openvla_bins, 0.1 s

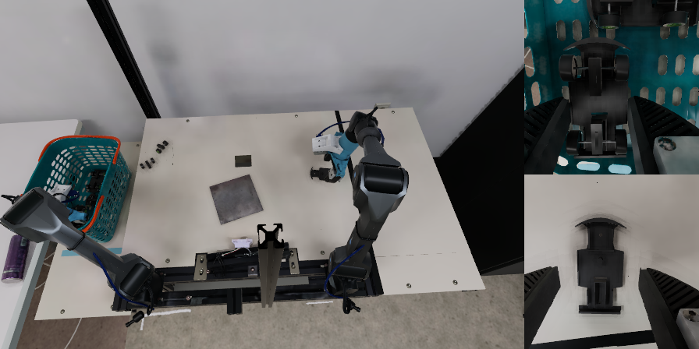R 228 -21 1020, -21 48 85, 9 -86 51, 73. L -682 166 1072, -7 31 95, 100 8 5, 49. Camera 1061, -1 -50 -86

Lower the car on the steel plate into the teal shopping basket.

128 128 128 128 128 128 198 127 130 131 128 127 129 96
